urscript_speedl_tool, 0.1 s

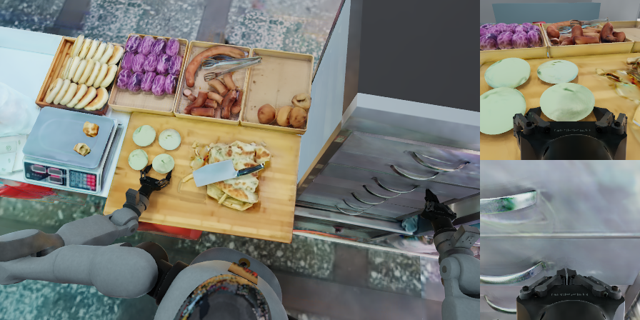R 610 959 236, 17 50 85, 98 0 -19, 3. L -332 1228 408, 29 43 85, 95 0 -32, 86. Camera 1254, 0 94 34, 100 0 0

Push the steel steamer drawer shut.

speedl(in_tool([0.008, 0.000, 0.012, 0.00, 0.00, 0.00]), a=5) # right
rq_move(249) # right
speedl(in_tool([-0.006, -0.002, 0.002, 0.00, 0.00, 0.00]), a=5) # left
rq_move(46) # left
